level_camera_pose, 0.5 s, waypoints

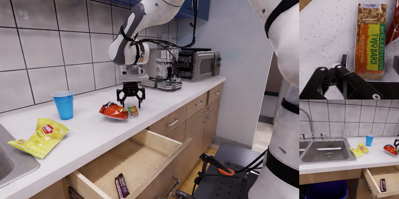R -92 305 796, 3 99 -10, -97 0 -23, 76. Camera 508, 0 31 95, 100 0 0
R477576449503599490403500477076

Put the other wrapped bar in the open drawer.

R477576448503599489403500477076
